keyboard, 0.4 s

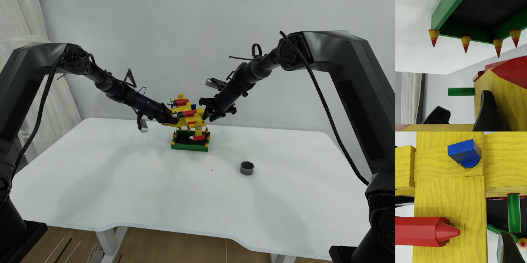R 40 359 686, -46 81 37, 88 38 27, 24. L -97 382 715, 77 59 24, -30 0 95, 44. Camera 511, 0 52 85, 100 0 0

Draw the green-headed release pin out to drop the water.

R> a3 f6 w2 x2 L> a1 f1 w1 x44
